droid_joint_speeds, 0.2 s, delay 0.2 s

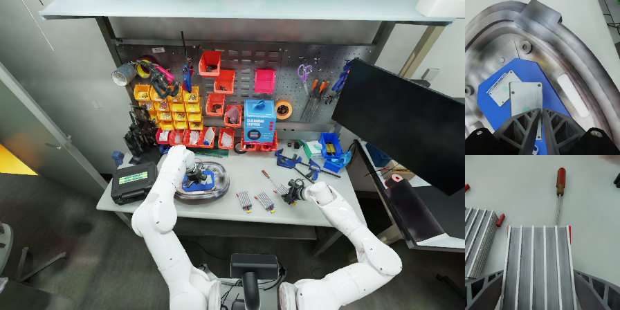R joints 14 -21 -16 -95 75 44 22, 540 -231 65, 49 39 -78, 65 -76 3, 57. L joints -52 -64 74 -67 -57 -23 -65, 546 270 158, 18 -13 -98, -88 42 -22, 2. Camera -93 56 1112, 66 3 -75, 3 -100 0

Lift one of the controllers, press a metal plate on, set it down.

[0.05, 0.10, 0.01, -0.16, -0.39, -0.70, 0.40, 0.82, -0.28, 0.64, -0.20, -0.62, 1.08, -0.53, 0.98, 1.00]
